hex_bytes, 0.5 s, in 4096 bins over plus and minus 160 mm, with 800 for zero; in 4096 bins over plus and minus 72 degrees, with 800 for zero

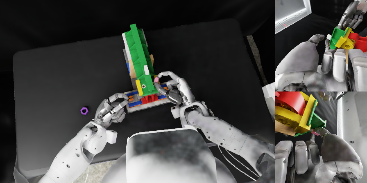R 75 859 249, -96 -1 28, -28 -1 -96, 12, tips -40 -86 192, -38 -107 193, -23 -78 94, -2 -80 88, 17 -86 79. L -42 850 172, 83 -48 27, 15 67 73, 11, tips -47 86 187, -47 106 188, -27 82 91, -7 83 86, 12 89 76. Camera 1101, 0 97 23, 100 0 0

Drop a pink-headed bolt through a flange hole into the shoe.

83D834842800800800F37800800800800800800800800800800800800800800800800800800800800800E15800800800800800800800800800800800800800800800
